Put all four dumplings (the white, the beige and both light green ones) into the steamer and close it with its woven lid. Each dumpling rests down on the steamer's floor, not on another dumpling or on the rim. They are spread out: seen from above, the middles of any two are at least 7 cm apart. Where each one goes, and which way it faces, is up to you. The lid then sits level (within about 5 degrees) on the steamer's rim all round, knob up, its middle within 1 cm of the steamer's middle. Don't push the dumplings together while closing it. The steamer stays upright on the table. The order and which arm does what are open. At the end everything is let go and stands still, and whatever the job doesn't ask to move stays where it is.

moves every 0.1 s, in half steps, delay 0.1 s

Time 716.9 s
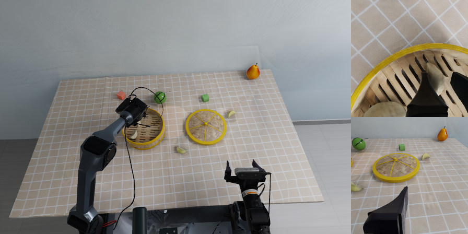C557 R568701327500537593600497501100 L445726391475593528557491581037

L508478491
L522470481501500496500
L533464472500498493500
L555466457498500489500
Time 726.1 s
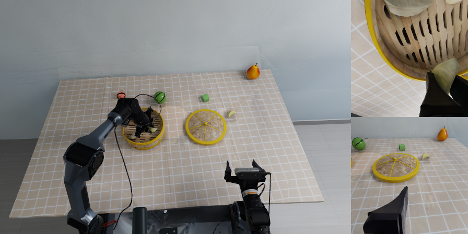C557 R568701327500537593600497501100 L469714369527596505537485592021

L498524503498500499490
L504520501498500499490
L507522500498498499490
L506520499500498500490
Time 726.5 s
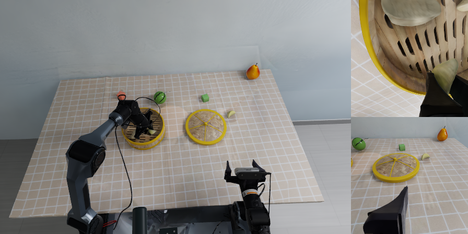C557 R568701327500537593600497501100 L468720369527596502537488592021

L506514499500500500490
L506508502
L506506502500500500490
L506506502
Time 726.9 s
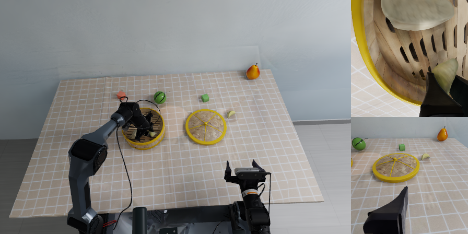C557 R568701327500537593600497501100 L467725369526597500536491593021

L506506502
L506502502503500499490
L506496502
L507492500
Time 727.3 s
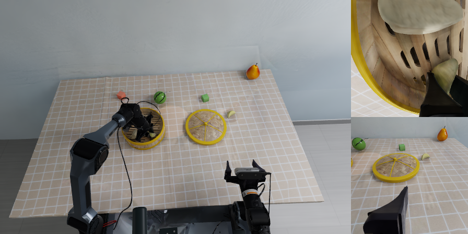C557 R568701327500537593600497501100 L467727369525597499536492593021

L506488502
L508488503
L509488501
L506488502
L506490502
L503490502
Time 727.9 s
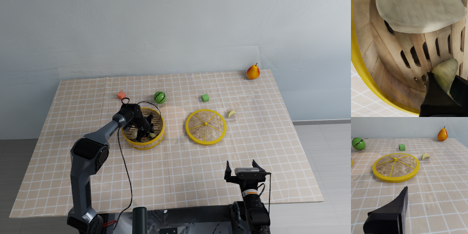C557 R568701327500537593600497501100 L468728369525597499537492593021

L503492502
L502494501
hold
hold
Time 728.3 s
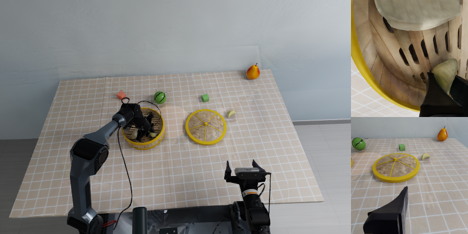C557 R568701327500537593600497501100 L468727369525597500537491593021

hold
hold
R502504526491504506460 L500500500500500500514
R504510551481508511460 L500500500500500500514
R505508564471510514471 L498484499501500498511
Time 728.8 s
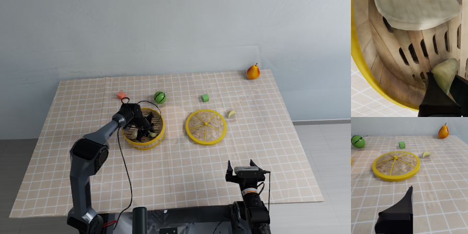C557 R568703328500542591600498501075 L468726369525597500537491593028

R506498567468510512491 L494466498
R508498575464512514500 L482448491508506498500
R508504582463516516500 L472436484513510499500
R505504564475514512500 L473454482509510501500
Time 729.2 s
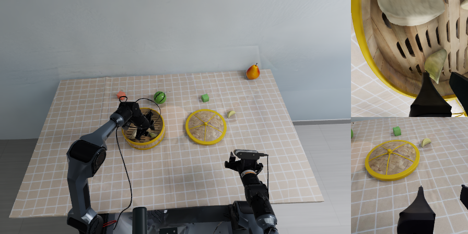C557 R568704339502561579600504495057 L468720369527596504538486591033

R507504565482514512500 L466468479511512505500
R507510572483514510500 L456478475512516508500
R507512587482516512500 L450476471516520508500
R505504564489512509500 L460482485513514506500
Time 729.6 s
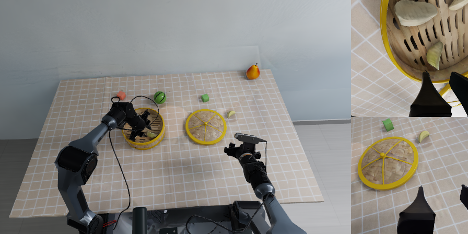C557 R569707350503572570598510485057 L464712365527596508545480587033

R507506565492512509500 L461486486514514507500
R507508572492512509500 L459490482513516509500
R508512585492518512500 L454488479517520511500
R508508568493516510500 L461492486513516509500
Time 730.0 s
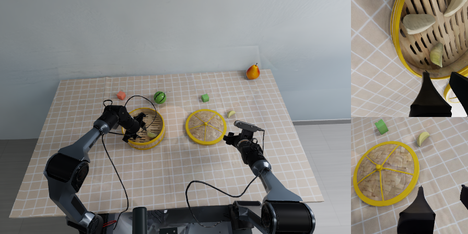C557 R570709361504577564596514477057 L459709362526596514553474581033

R509510566490516508500 L461494486513516509500
R507512572482516505500 L457494481515516510500
R509516580478518504500 L452492478518520512500
R508512556483514503500 L462496484513514509500
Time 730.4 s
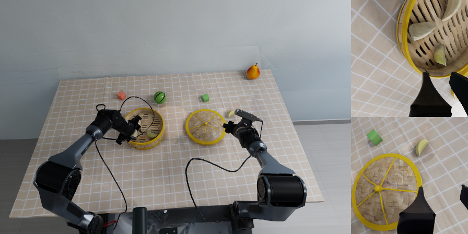C557 R572711374507581559593517466057 L454706358524595520562470573033

R507514555483516501500 L461496486512516511500
R508516563480520501500 L459496482514518512500
R509516576477524502500 L452494478517522514500
R510516579477526499500 L451494477518522517500
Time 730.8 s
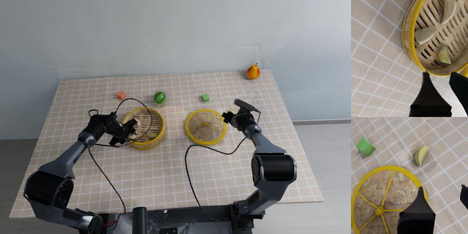C557 R573713385511586549588515455057 L449704355522594525570467563033

R508518578476528496500 L449494475519524518500
R508518570479528496500 L451496477518522517500
R512518568480532494500 L449496475518522519500
R513516571481534492500 L447496472518524519500
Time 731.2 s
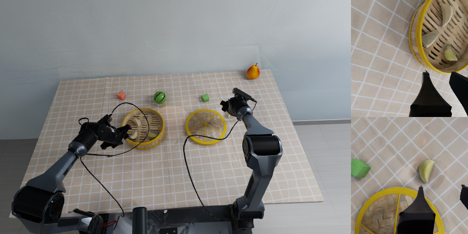C557 R574716399518591537581508441057 L442702350519593532580466550033

R511514558486530493500 L453498476517520518500
R509508530490520493500 L448498473517522521500
R507504507495510497500 L442496468519526525500
R506498499 L434494463520528531500
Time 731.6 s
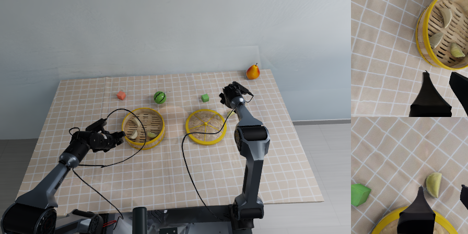C557 R575719408525593527572501430057 L435700346515591540588470536033

R504496498 L432492462521528533500
R504496498 L435492464518526534500
R504496498 L442494468516522530500
R503496499 L448496473514518526500
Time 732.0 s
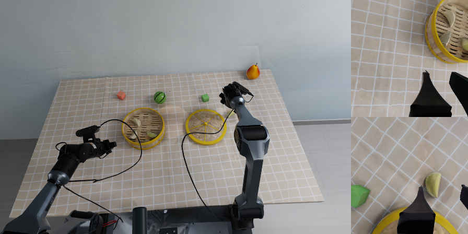C557 R575719408525593527571501429057 L426698339507587548596481519033

L465500484508512517500
L472502488504508515500
L473502489504506515500
L472502488504506515500
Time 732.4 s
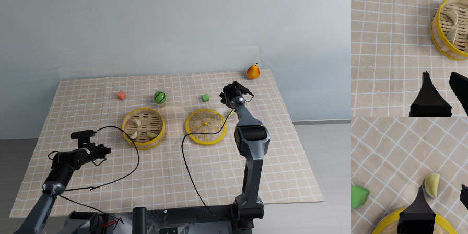C557 R575718408526593526571500429057 L421697336503585553599489511033

L473502489503506514500
L476502489504504512500
L478502490504504512500
L478502490502504511500
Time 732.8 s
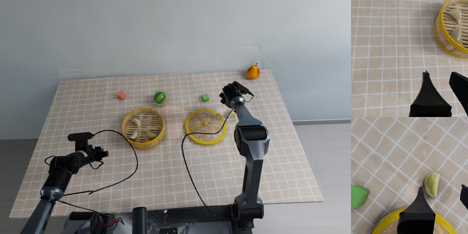C557 R575718408526593526571500429057 L418696334500584555600495508033

L481502492502504511500
L486504496500502507500
L489506498
L491506499
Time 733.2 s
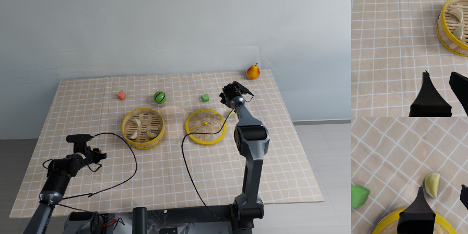C557 R575718408526593526571500429057 L416696333498583556600499506033

L491506499
L493506500
L494506498
L496504499
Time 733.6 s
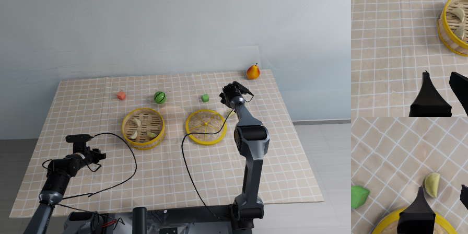C557 R575718408526593526571500429057 L415696333497583556600500506033

L497504501
hold
hold
hold
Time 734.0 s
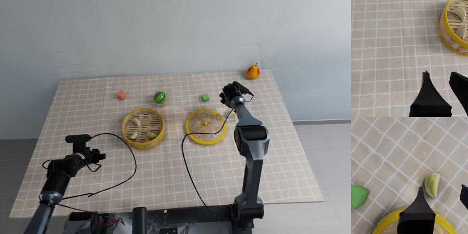C557 R575718408526593526571500429057 L415696333497583556600500506033

R502526501498514499500
R502548501497526501500
R503544499497524501500
R506544499497516501500
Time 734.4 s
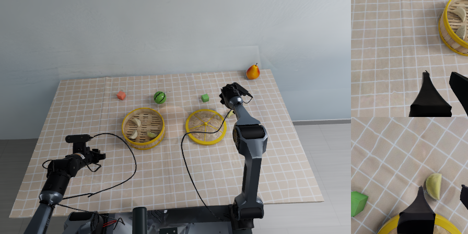C557 R575723408528593524565500424057 L415696333497583556600500506033

R506538502500508500500
R507536504
R507534504500504500500
R505532503
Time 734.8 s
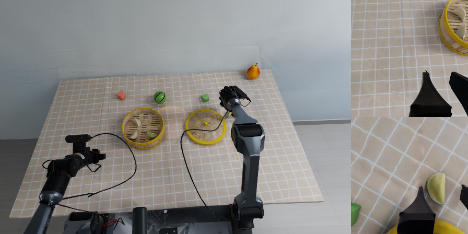C557 R576728408530593521561499421057 L415696333497583556600500506033

R504528501
R503524502
R503522502503502499500
R503524502
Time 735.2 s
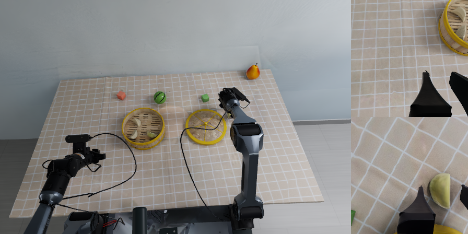C557 R576732409530593521560499420057 L415696333497583556600500506033

R504524501
R504518498
R502512497
R502508497
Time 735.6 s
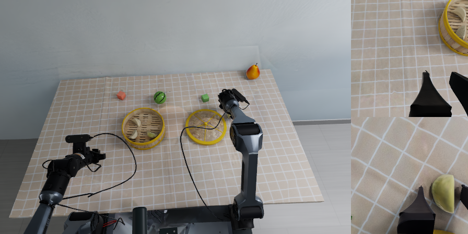C557 R576734409531593521559499419057 L415696333497583556600500506033

R501506498
R501506498
R501506498
R501504498
hold
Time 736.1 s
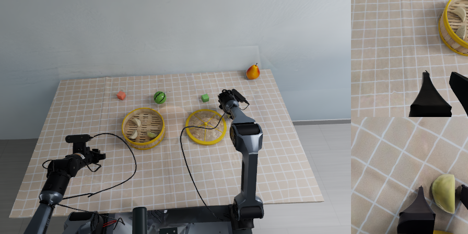C557 R576735409530593521560499420057 L415696333497583556600500506033

hold
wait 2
R501502498499502502460
R501502498499502502460
R501502498499500502460
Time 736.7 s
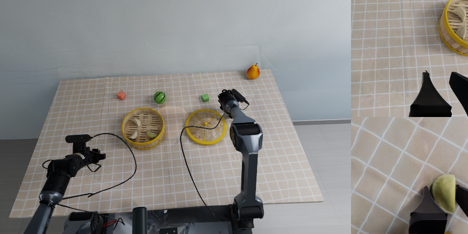C557 R576735409530593522560499420036 L415696333497583556600500506033

R501502498499500502471
R501502498499500502472
R499502497500502500472
R499500497500500500472
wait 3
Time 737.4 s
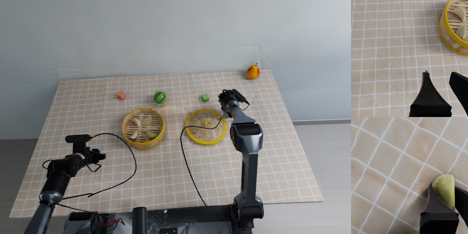C557 R576735409530593522559500420028 L415696333497583556600500506033

hold
R492478494
R484454492498498499490
R455430489500488500490
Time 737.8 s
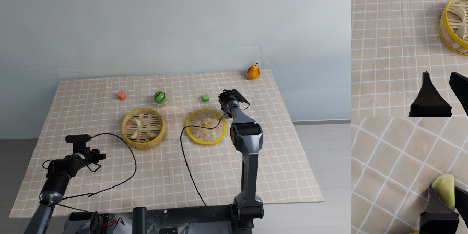C557 R577735408530593521559499419028 L415696333497583556600500506033

R427410487504478501490
R407416491507470500490
R403432490507468500490
R409446489504468501490
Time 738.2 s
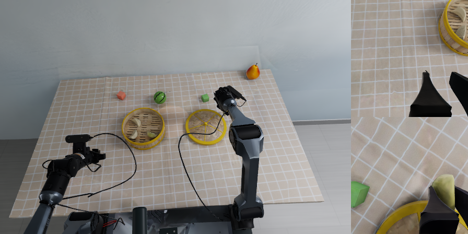C557 R567724406528593525567500426028 L415696333497583556600500506033

R440464493503478499490
R438466495504478501490
R430466494506476499490
R417460490507472500490
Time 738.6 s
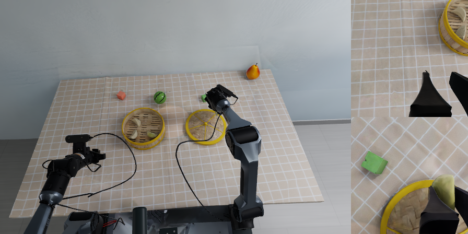C557 R556720404524593528576500435028 L415696333497583556600500506033

R436466495507478500490
R433466496507476500490
R425466498509474501490
R414464495509470501490
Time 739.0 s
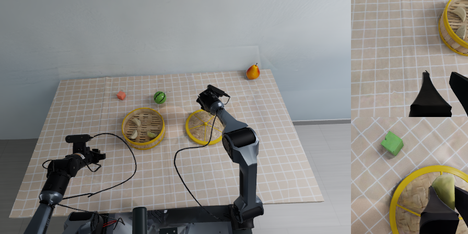C557 R545717401521592532583500445028 L415696333497583556600500506033

R431468499509476501490
R429468498509476501490
R422466498511474502490
R410460498512470503490
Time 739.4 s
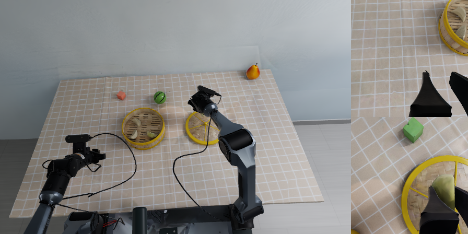C557 R535715399517592535590500456028 L415696333497583556600500506033

R428462500511478502490
R427460501512478503490
R420458501511476505490
R409456499512472503490
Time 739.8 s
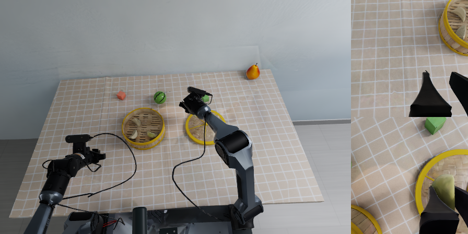C557 R524713398513591539594501467028 L415696333497583556600500506033

R427460501511478505490
R426466499509478504490
R420468497511478502490
R410464495511474502490
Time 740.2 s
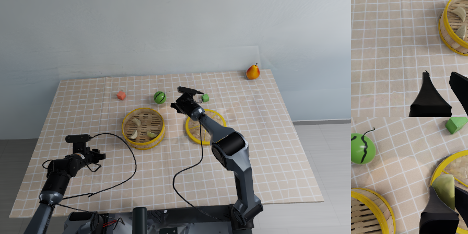C557 R513709397507590543598503478028 L415696333497583556600500506033

R428470495509480501490
R428472495509480501490
R422472494509480501490
R412470494509476501490
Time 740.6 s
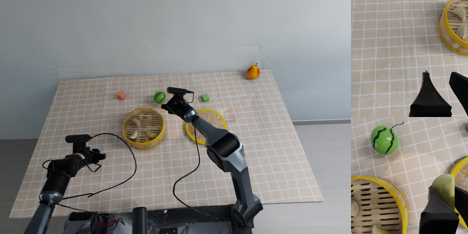C557 R501706395501589546599504489028 L415696333497583556600500506033

R432472493509482501490
R431478492509482501490
R422482494509480501490
R408484494509478501490
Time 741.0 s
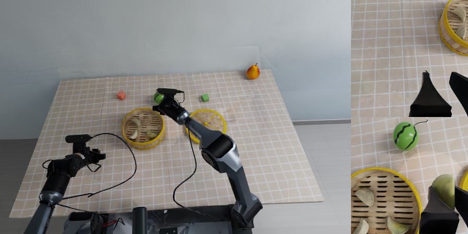C557 R490705394496587548600505499028 L415696333497583556600500506033

R431482495507482500490
R432496493506484499490
R430508494506482499490
R430512496504484501490
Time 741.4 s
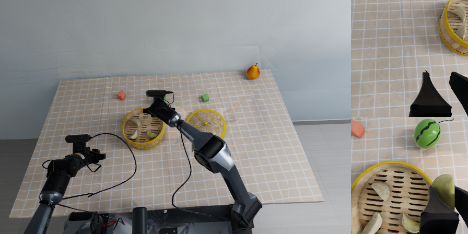C557 R479706392493587550600504508028 L415696333497583556600500506033

R437532496501486498490
R448542499499488497490
R461538500499490497490
R474534502499494497490
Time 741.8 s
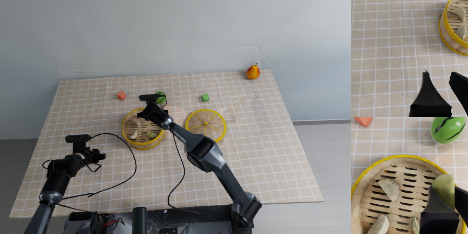C557 R471714392492587548599502514028 L415696333497583556600500506033

R483524503
R487518506502496501490
R487514506
R487512506502498501490
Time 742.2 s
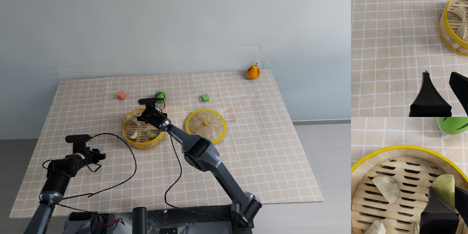C557 R470721392493589546599499516028 L415696333497583556600500506033

R488510507
R488504507
R489500505
R488496507503498502490
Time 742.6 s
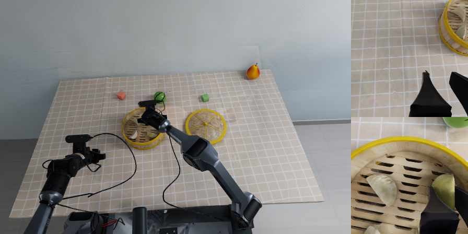C557 R470726392495589545599498516028 L415696333497583556600500506033

R488498507
R488494507
R488488504
R488486504504498505490
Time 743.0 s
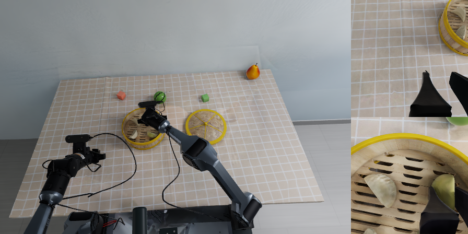C557 R470727392495590544599498516028 L415696333497583556600500506033

R487486506
R487488506
R489486505
R489488505
R491490503
R493490503
R496494502
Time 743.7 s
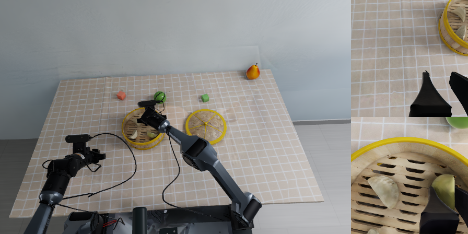C557 R469727393493589545599499516028 L415696333497583556600500506033

hold
hold
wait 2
R501500498498500499514
R501500498499500497514
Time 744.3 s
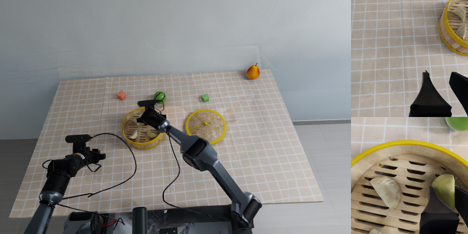C557 R468726393492589546599500517029 L415696333497583556600500506033

R501502498499500497511
R504504498
R506504499
R504502501
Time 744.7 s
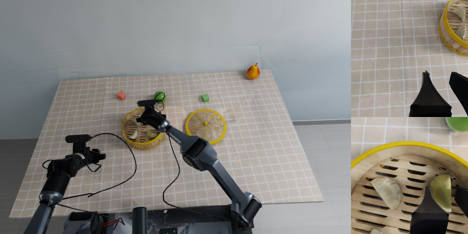C557 R468726393493589546599500517040 L415696333497583556600500506033

R505482496
R504464491502498501500
R518442488502496501500
R530428484502492504500
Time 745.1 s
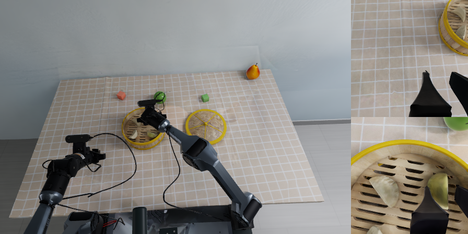C557 R469724392494589545599498517040 L415696333497583556600500506033

R550436483501490503500
R566452484501488503500
R574464490499488502500
R579476493499488504500
